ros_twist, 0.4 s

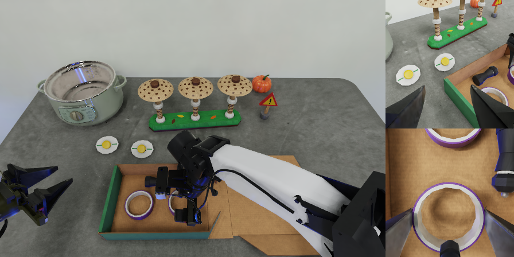R 301 -7 41, -2 29 -96, 100 0 -2, 76. L 297 248 186, 74 -52 -42, -57 -82 0, 49. Camera 73 -34 605, 65 0 -76, 0 -100 0

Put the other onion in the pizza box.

right_twist: {linear: {x: -0.002, y: -0.001, z: -0.032}, angular: {x: 0.01, y: 0.01, z: 0.02}}
right_gripper: {position: 0.086}
left_twist: {linear: {x: 0.000, y: 0.000, z: 0.000}, angular: {x: 0.00, y: 0.00, z: 0.00}}
left_gripper: {position: 0.050}
